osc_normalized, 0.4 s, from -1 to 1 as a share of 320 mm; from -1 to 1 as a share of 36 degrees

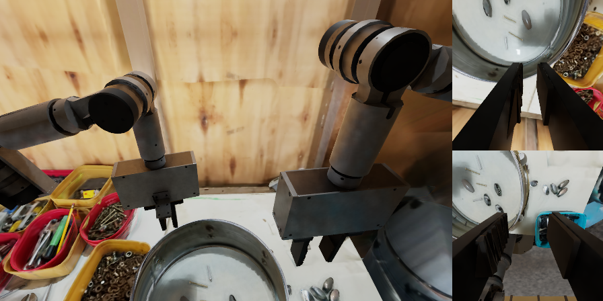R 450 -136 300, 1 1 -100, 12 -99 -1, 41. L 558 132 240, 0 1 -100, -26 96 1, 15. Base. Camera 253 2 638, 82 1 -57, 0 -100 -1

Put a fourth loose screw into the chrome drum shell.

[0.000, 0.000, 0.000, 0.000, 0.000, 0.000, -0.13, 0.005, 0.133, 0.087, -0.005, -0.004, 0.019, 0.60, 0.000, 0.000, 0.003]
